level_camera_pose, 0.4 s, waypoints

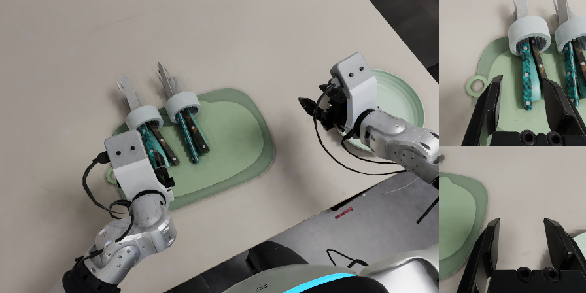R 174 571 327, -48 50 72, 83 1 55, 44. L -135 577 206, -25 57 78, 96 2 29, 39. Camera 675, 0 93 37, 100 0 0
R543643332452550572583501555044 L466644301475557578596502529039

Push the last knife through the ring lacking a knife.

L454642292478557579596500527044
